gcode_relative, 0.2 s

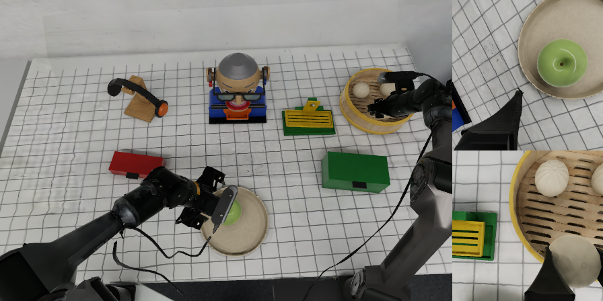R 488 -453 93, 42 4 -91, 4 -100 -2, 42. L 225 52 122, 17 -31 -93, -83 46 -31, 93. Camera 4 3 857, 44 1 -90, -3 -100 -3

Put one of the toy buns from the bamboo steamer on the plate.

T1 G91 G1 X-19.5 Y22.3 Z0.5 A-0.1 B0.1 C1.3 S37.3
T2 G91 G1 X8.6 Y14.0 Z8.5 A-1.5 B-0.9 C4.5 S93.2
